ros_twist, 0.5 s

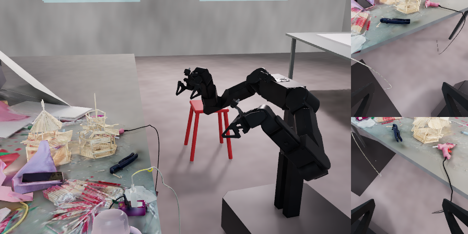R 564 -217 199, 71 40 -58, 49 -87 0, 99. L 556 328 200, 63 -52 -57, -65 -76 -2, 99. Base. Camera 1240 1770 840, -28 -90 -34, -95 30 0

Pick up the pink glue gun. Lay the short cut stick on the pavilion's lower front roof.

right_twist: {linear: {x: 0.000, y: 0.000, z: 0.000}, angular: {x: 0.00, y: 0.00, z: 0.00}}
right_gripper: {position: 0.099}
left_twist: {linear: {x: 0.000, y: 0.000, z: 0.000}, angular: {x: 0.00, y: 0.00, z: 0.00}}
left_gripper: {position: 0.099}
cmd_vel: {linear: {x: 0.049, y: 0.002}, angular: {z: -0.021}}
